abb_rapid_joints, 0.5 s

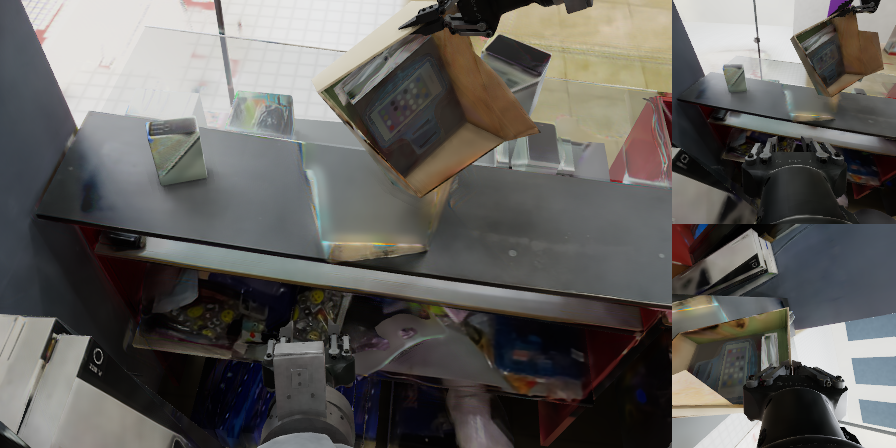R joints -94 -55 44 103 53 8 -4, 634 -186 293, 74 44 -51, 54 6 84, 6. L joints 119 4 -77 -118 -82 33 16, 485 187 172, 53 -59 -61, -74 -68 2, 42. Camera 252 420 830, 37 -45 -81, -77 -64 0
T_ROB_R: MoveAbsJ [-94.2,-54.8,44.1,103.3,53.0,8.2,-3.6], vmax, fine, tool0;
T_ROB_R: g_MoveTo 5.6;
T_ROB_L: MoveAbsJ [118.8,4.3,-77.2,-118.3,-81.8,33.1,16.3], vmax, fine, tool0;
T_ROB_L: g_MoveTo 41.5;

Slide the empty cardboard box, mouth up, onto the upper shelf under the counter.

T_ROB_R: MoveAbsJ [-96.1,-67.2,44.6,102.7,29.2,4.4,3.8], vmax, fine, tool0;
T_ROB_R: g_MoveTo 0.0;
T_ROB_L: g_MoveTo 40.5;
